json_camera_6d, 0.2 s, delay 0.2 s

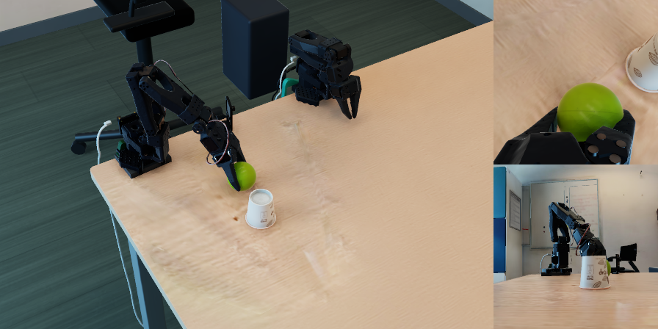R -7 19 1414, 54 70 48, -22 66 -72, 56. Camera 998, 0 -74 -68
{"arm": {"position": [-0.007, 0.019, 1.414], "rotation": [0.814, -0.278, -0.511, -0.224, 0.661, -0.716], "gripper": 0.056}}

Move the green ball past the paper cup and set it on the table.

{"arm": {"position": [-0.001, -0.009, 1.347], "rotation": [0.789, -0.233, -0.568, -0.313, 0.643, -0.699], "gripper": 0.045}}
